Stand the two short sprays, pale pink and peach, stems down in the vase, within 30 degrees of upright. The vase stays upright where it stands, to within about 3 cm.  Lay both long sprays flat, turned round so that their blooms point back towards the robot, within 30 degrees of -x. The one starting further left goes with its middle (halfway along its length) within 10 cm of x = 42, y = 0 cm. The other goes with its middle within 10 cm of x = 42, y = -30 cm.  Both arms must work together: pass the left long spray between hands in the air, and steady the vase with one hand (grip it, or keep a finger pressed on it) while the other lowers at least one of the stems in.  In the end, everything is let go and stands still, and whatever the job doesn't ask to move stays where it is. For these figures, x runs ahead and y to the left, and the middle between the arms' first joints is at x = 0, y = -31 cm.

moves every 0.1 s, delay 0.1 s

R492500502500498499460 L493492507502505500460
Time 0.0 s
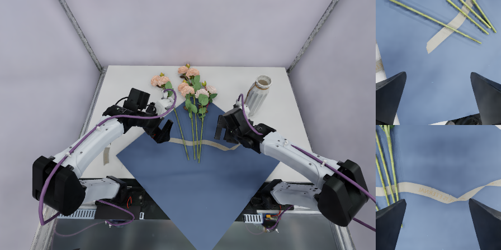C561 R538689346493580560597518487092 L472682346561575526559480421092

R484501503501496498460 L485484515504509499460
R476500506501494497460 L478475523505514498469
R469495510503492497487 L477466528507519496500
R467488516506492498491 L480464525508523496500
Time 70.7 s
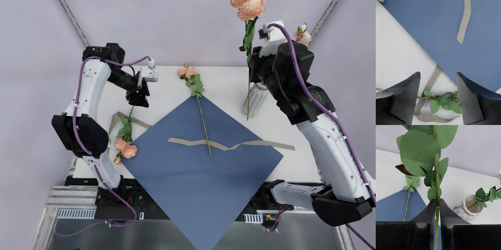C561 R547607371484519597598491518006 L460657368573568498503494400051

R522429513533488497496
R519443521530488497496
R514457525525488497496
R508469527521488497496
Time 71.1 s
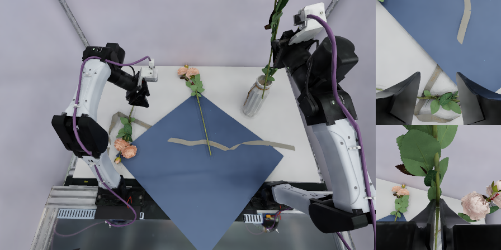C561 R560590373481494598597486518006 L460657368573568498503494400051

R499481524515489497496
R496493525511490497496
R495499524508492497496
R499502523507493498496
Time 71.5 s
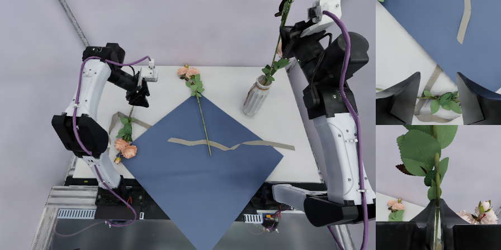C561 R563585377476482595596482521006 L460657368573568498503494400051

R500503523505495498496
R500504521505495498496
R499504520504496499496
R500504519504496499496
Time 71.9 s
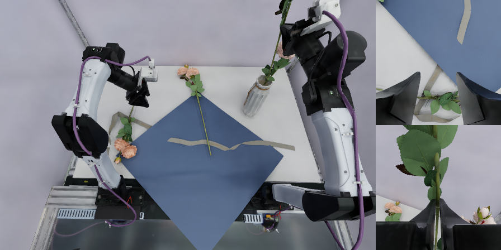C561 R565586381474480594596481522006 L460657368573568498503494400051

R501504519504496499496
R501505519503496499496
R500506516503496499496
R498506514502496499496
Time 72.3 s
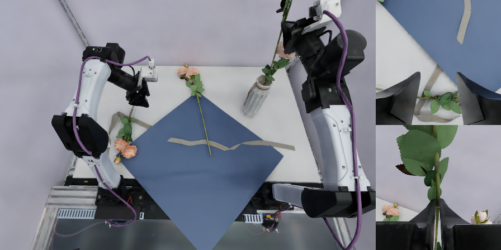C561 R566586383474478594595480522006 L460657368573568498503494400051

R497505512502497499496
R497504511502497500496
R497504511502497500496
R497504511502497500496
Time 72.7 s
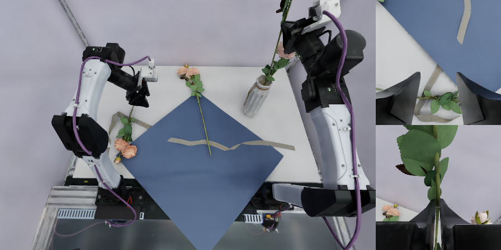C561 R566586383473478594595480523006 L460657368573568498503494400051

R497505511502497499496
R497505511501497499496
R497506511501497499496
R497506511501497499496
R497506511501497499496
R497506511501497499496
R497506511501497499496
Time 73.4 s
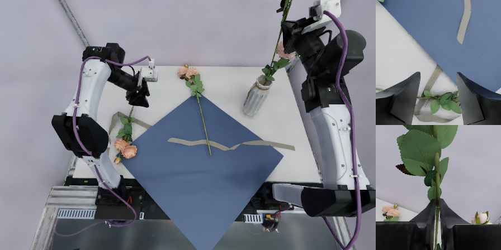C561 R566585383473477593595480523006 L460657368573568498503494400051

R498506511
R499504508
R500501503
R500497500
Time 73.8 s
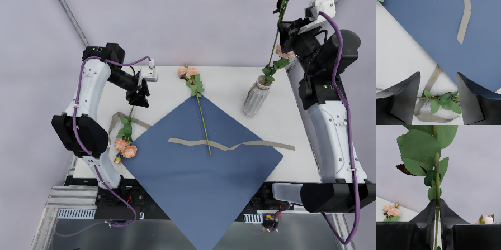C561 R565588386470478593595479525006 L460657368573568498503494400051

R500496499
R500497499
R501497499
R501498499
R500498499
R501498499
R501498499
R500498499
R501504500
R502510502
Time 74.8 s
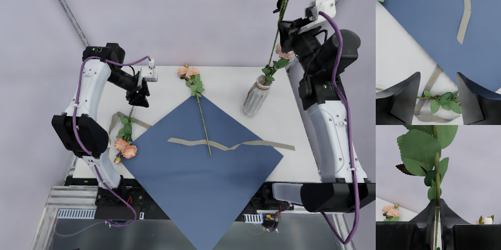C561 R565588386470477593594479525006 L460657368573568498503494400051

R505521503
R507525503501500501496
R508526501502500502496
R508523499503500502496
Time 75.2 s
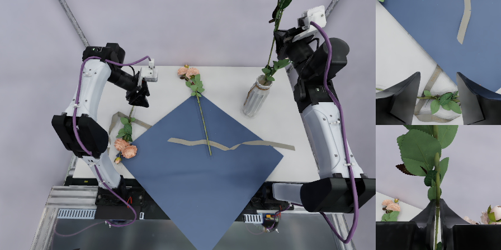C561 R567598389470481594595481526006 L460657368573568498503494400051

R508521498504500503496
R509521497504500503496
R507512496505500503496
R507514497504500503496
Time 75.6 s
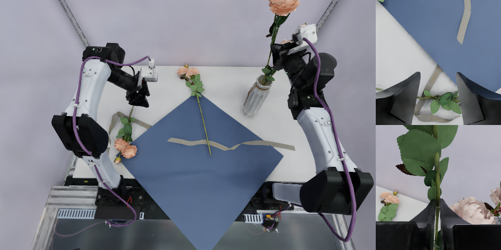C561 R570612391472484595595484526006 L460657368573568498503494400051

R506516498504499503496
R506518498504499502496
R506525499502500503496
R506527500502500503496
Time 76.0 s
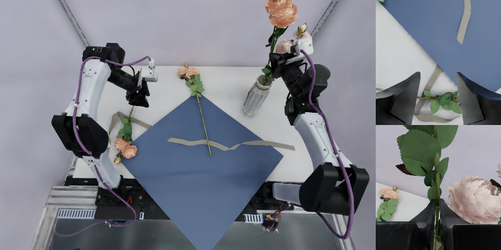C561 R573621391473484595596487525006 L460657368573568498503494400051

R505525501502500503496
R505530502501500502496
R505528502501500502496
R504525501501499502496
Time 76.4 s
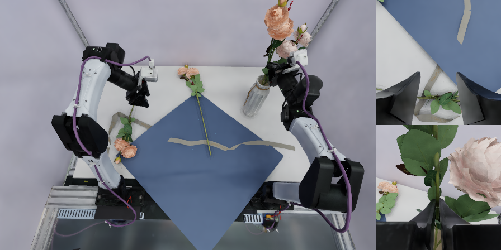C561 R574633391474486595596491525006 L460657368573568498503494400051

R503514500
R502509500503500501496
R501506499503500501496
R501509500
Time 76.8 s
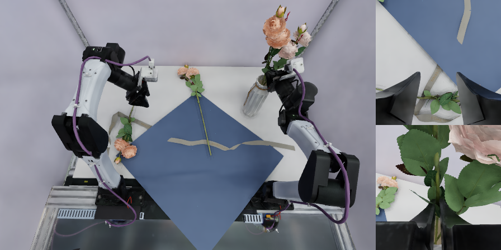C561 R575640391474487596596492525006 L460657368573568498503494400051

R501511501
R502509501
R502506500501500501496
R502504500
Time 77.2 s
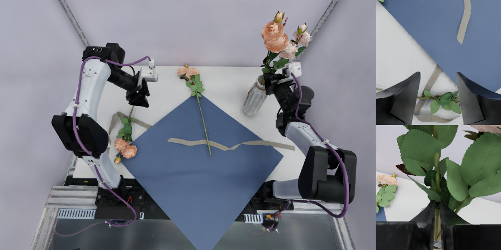C561 R575645391474487596596493526006 L460657368573568498503494400051

R502505500
R502507500
R502506500
R501502500
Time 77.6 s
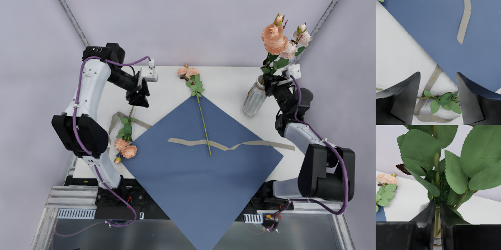C561 R576647391474486596596494526006 L460657368573568498503494400051

R501498500
R501497500
R500497500
R501498500
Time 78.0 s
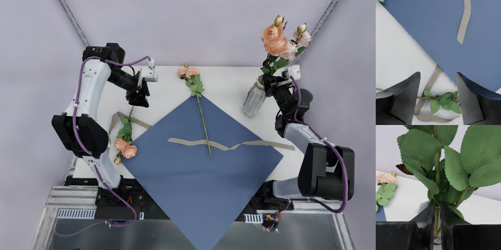C561 R576647391474486595596494526006 L460657368573568498503494400051

R501498500
R500498500
R501498500
R501498500
R501498500
R501498500
R501498500
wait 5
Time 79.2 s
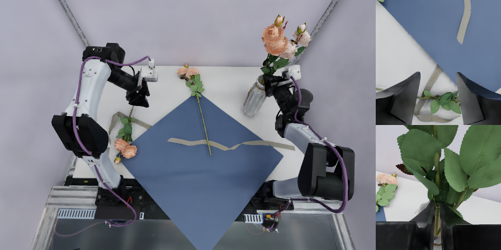C561 R576647391473485595596493526006 L460657368573568498503494400051

hold
R500501501500500500540
R500500501500500500540
R500501501499500500540
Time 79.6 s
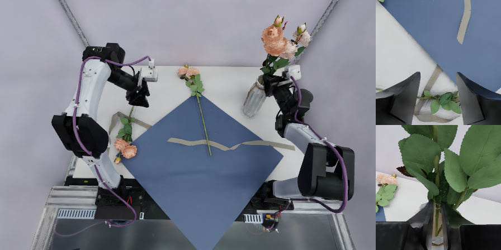C561 R576646391473485595596493526026 L460657368573568498503494400051

R500502501499500500509
R500503501499500500505
R501502501
R501503501
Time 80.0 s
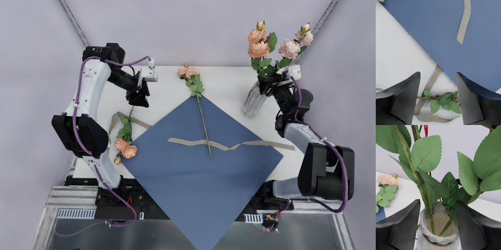C561 R576646391472484595596493527050 L460657368573568498503494400051

R501503501
R505501487496501501500
R509500474494501502500
R511499460491502502490
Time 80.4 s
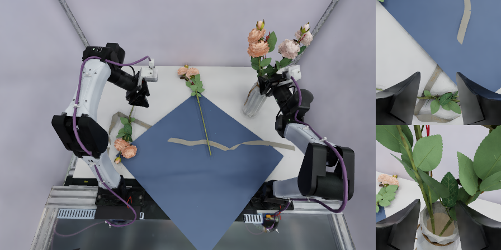C561 R576646390472485595596493527050 L460657368573568498503494400051

R511497453489501503490
R507502452486500503493
R502512466485499504500
R490529471478499503500
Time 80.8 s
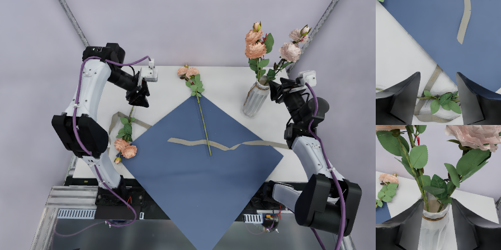C561 R581639376476485596597494523041 L460657368573568498503494400051

R478541474472499503500
R479541478473500502500
R472539484475501499500
R471537493476503497500
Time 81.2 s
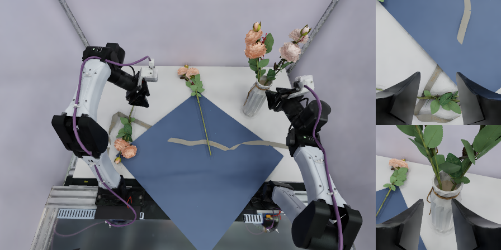C561 R576644369474501597597501526041 L460657368573568498503494400051

R470535498477504496500
R471530499477505494500
R474528500478507493500
R476526500480508492500
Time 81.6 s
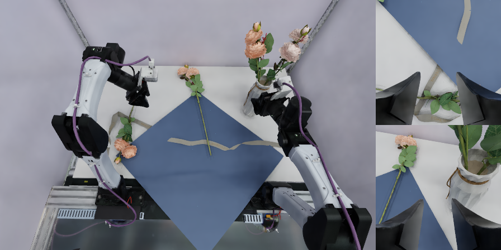C561 R564654369473521594596505527041 L460657368573568498503494400051

R474527499479508492500
R474527498479508493500
R476523498481508494500
R474523498481507494500
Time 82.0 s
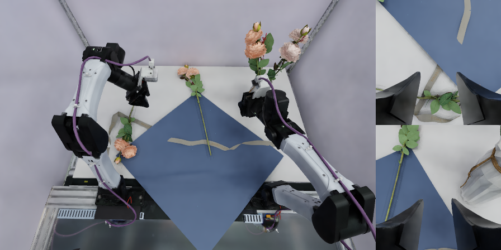C561 R552663370477541588597503524041 L460657368573568498503494400051

R473523497480507494500
R473521497481507494500
R472522496482507494500
R472524494482507494500
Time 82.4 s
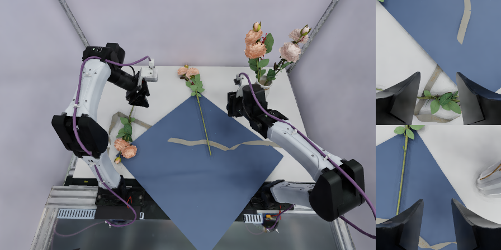C561 R541670371481557580598503521041 L460657368573568498503494400051

R470525495482506494500
R481517495486505495500
R482518494488505495500
R482519493489505495500
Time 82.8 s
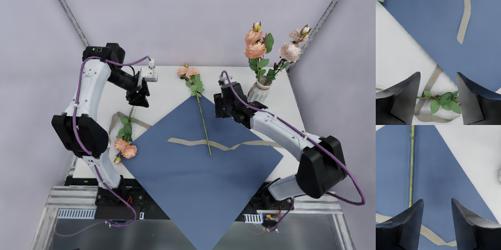C561 R532679372485570570598503518041 L460657368573568498503494400051

R474521495490504495500
R477519495491502495500
R484517495494502496500
R490512496497503497500
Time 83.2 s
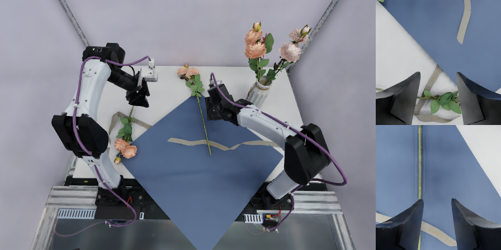C561 R524687371488577563599502517041 L460657368573568498503494400051

R491510498499503497500
R489509499500502497500
R490507501
R491504502
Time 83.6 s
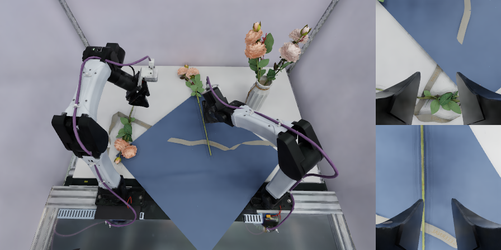C561 R521692370490579561599501515041 L460657368573568498503494400051

R492502502
R493502502
R493503501
R493504500
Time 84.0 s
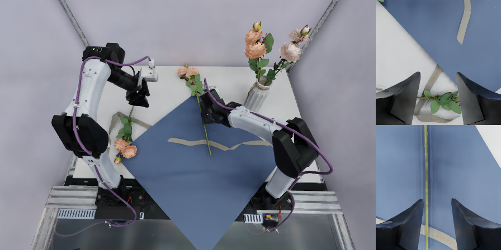C561 R519694371490579561599502515041 L460657368573568498503494400051

R495502499
R497500499
hold
hold
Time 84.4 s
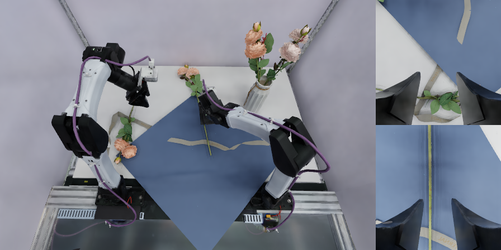C561 R518696371489578561599502515041 L460657368573568498503494400051

hold
R500499499
hold
hold
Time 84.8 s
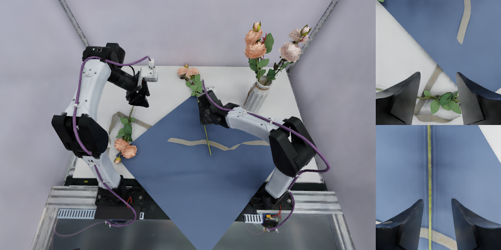C561 R518696371490578562599501514041 L460657368573568498503494400051

R501498499
R500497499
R500497499
R500498499
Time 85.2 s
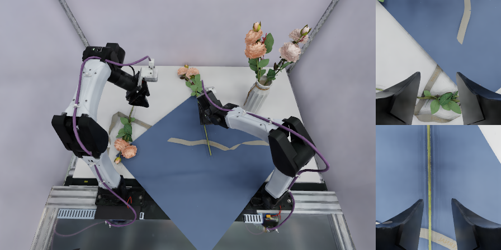C561 R518696371491578562599500514041 L460657368573568498503494400051

R500498499
R500498499
R500498499
R500498499
R500498499
R500498499
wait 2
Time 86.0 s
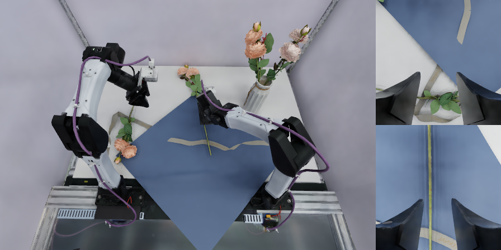C561 R517695371491578562599500514041 L460657368573568498503494400051

hold
hold
hold
hold
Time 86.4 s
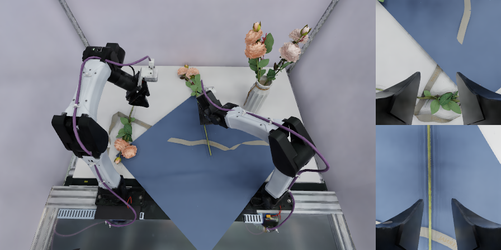C561 R518695371492578562599499514041 L460657368573568498503494400051

R493508498
R487514497
R486516496
R489518499
R495514503502501502500
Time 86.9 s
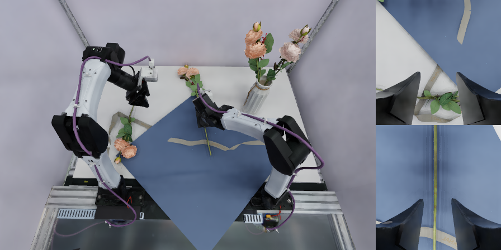C561 R515699369493580560599498515041 L460657368573568498503494400051

R498514505503502502500
R501516503
R503516501
R504516499
